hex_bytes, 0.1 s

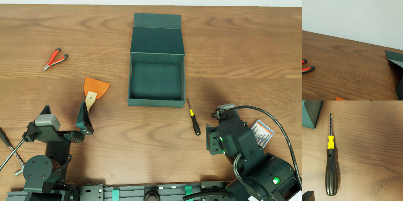R 220 633 136, -5 79 61, 99 -6 15, 63. L -214 586 171, -2 9 100, 98 -17 3, 99. Camera 785, 3 95 32, 100 -4 0

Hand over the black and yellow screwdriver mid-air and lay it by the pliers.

7DE7D681782678F7D8741800800800800800800014
